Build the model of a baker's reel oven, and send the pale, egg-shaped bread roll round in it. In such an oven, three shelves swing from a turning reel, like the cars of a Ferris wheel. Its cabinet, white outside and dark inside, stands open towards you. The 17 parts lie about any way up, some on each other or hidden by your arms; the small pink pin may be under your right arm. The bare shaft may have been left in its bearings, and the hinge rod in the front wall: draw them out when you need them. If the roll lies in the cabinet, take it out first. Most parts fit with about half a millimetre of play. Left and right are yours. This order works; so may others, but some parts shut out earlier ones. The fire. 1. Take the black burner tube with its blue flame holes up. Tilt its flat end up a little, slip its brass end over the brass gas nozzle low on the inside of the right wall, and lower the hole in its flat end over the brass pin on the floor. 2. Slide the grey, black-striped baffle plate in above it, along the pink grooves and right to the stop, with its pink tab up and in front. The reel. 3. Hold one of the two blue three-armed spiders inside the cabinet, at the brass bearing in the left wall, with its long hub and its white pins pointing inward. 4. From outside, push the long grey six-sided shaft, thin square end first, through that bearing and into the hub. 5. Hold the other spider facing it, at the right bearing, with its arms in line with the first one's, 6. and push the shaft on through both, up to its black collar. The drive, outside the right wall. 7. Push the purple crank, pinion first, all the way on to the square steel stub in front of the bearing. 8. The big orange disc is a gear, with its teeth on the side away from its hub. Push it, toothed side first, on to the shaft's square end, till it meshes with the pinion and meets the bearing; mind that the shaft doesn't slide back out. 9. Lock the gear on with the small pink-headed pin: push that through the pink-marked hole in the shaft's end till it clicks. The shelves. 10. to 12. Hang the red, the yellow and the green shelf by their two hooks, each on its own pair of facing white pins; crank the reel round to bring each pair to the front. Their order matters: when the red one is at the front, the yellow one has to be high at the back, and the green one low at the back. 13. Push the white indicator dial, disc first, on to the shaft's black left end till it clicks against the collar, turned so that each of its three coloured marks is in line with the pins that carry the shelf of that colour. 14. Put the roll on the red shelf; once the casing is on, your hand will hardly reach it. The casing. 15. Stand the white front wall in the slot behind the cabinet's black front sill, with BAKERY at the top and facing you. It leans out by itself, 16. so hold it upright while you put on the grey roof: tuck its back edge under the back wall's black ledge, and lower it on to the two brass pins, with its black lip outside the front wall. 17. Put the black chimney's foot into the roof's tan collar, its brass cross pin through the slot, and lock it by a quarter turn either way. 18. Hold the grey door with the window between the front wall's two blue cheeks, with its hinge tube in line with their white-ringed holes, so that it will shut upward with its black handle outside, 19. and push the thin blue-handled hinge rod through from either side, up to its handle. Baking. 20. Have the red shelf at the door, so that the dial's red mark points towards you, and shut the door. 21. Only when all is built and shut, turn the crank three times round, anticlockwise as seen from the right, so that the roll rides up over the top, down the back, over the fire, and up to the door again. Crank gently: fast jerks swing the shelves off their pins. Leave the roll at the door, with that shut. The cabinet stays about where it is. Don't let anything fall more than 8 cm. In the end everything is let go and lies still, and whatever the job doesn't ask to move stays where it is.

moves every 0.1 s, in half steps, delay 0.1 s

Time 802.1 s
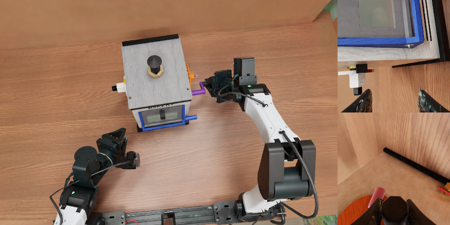C570 R530706349448571547513561422018 L461702299540544580500588452045

R497450514510500503500 L533552456481520491500
R497448510510500503500 L533554456481520491500
R497444508510500503500 L531556458478520492500
R498438506510500503500 L529556458478520492500
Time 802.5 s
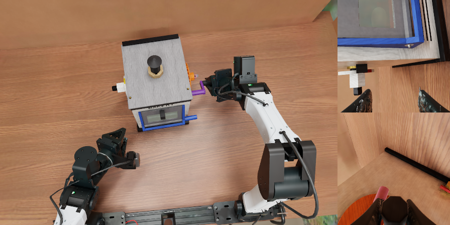C570 R530705349449572547513561422018 L461702299540544580500588452045

R498434504510498503500 L529556458479520490500
R498430502510498503500 L531554458481520491500
R498428500512498503500 L533554456481520491500
R498428498512498503500 L533554456481520491500
